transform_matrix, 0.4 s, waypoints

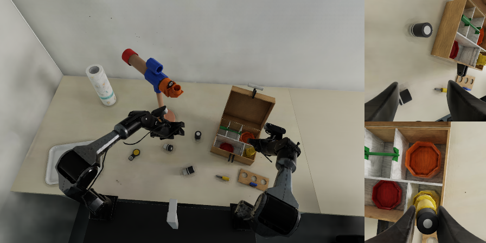R 274 -365 156, 39 9 -92, -24 -95 -20, 22. L 293 3 195, 14 -56 -81, 7 -81 58, 51. Camera -97 -41 1021, 48 2 -88, 6 -100 1
right matrix: 0.889 -0.237 0.393 0.274 -0.294 -0.951 0.091 -0.365 0.352 -0.196 -0.915 0.156; gripper: 0.022
left matrix: 0.988 0.066 0.141 0.293 0.135 -0.814 -0.565 0.003 0.078 0.577 -0.813 0.195; gripper: 0.051

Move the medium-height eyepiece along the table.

right matrix: 0.905 -0.252 0.344 0.279 -0.245 -0.967 -0.065 -0.349 0.349 -0.026 -0.937 0.156; gripper: 0.000
left matrix: 0.965 -0.261 0.036 0.267 -0.218 -0.868 -0.446 -0.026 0.148 0.422 -0.894 0.162
